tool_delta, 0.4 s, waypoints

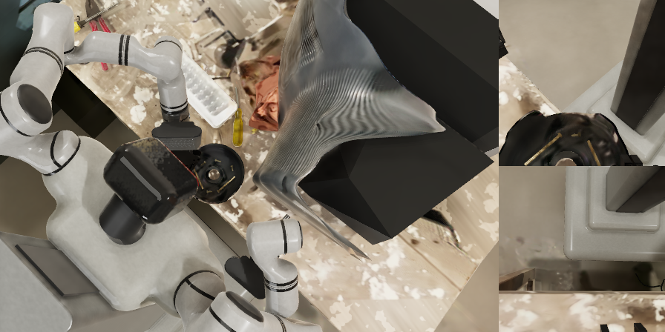R 33 1248 80, -5 100 4, -75 -6 65, 31. L -155 1278 237, 1 82 -57, -100 0 -2, 3. Camera 1345, 0 98 20, 100 0 0

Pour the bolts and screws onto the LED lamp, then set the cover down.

R500500500500500500501 L468518463512499481497
